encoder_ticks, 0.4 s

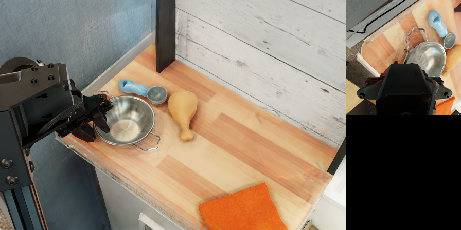R joints 55 24 20 -34 49 20, 243 241 26, 37 -22 -90, 78 -47 43, 20. Camera -2 -120 614, 46 39 -80, 64 -77 0
2672,2325,2270,1658,2603,2271,20

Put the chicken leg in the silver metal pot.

2670,2279,2258,1698,2653,2222,21
